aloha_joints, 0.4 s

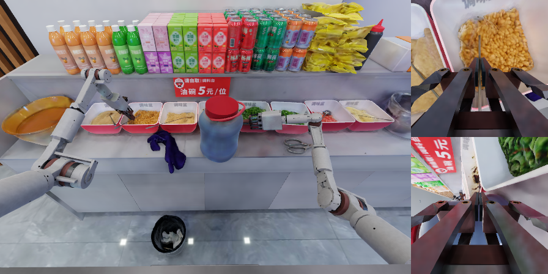R joints 145 -85 -66 -36 54 90 5, 771 -175 919, 29 90 -34, -19 -29 -94, 2. L joints -141 -86 104 -61 -17 87 7, 844 384 896, 37 -12 -92, -32 -95 0, 5. Torso joints 528. Base. Head 0 46. Camera 115 -1 1484, 70 0 -71, -1 -100 0
[-2.454, -1.500, 1.817, -1.064, -0.301, 1.521, 0.124, 0.06, 2.529, -1.484, -1.153, -0.636, 0.937, 1.569, 0.087, 0.02, 0.528, 0.000, 0.000, 0.000, 0.000, 0.797]

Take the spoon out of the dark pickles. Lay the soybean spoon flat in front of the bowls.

[-2.455, -1.492, 1.804, -1.166, -0.304, 1.576, 0.113, 0.00, 2.533, -1.484, -1.154, -0.692, 0.938, 1.603, 0.132, 0.00, 0.528, 0.000, 0.000, 0.000, 0.000, 0.796]
